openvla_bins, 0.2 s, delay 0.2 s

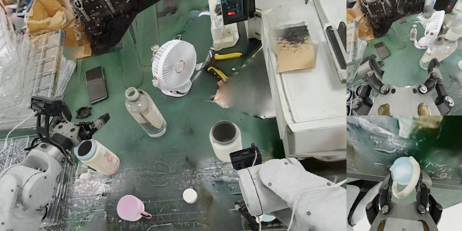R 226 219 659, 24 41 88, 94 -31 -12, 64. L -234 -15 744, 36 -70 62, 92 17 -34, 120. Camera 759, -26 -45 -85

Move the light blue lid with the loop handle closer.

117 119 117 127 127 124 50 128 128 128 128 128 128 255
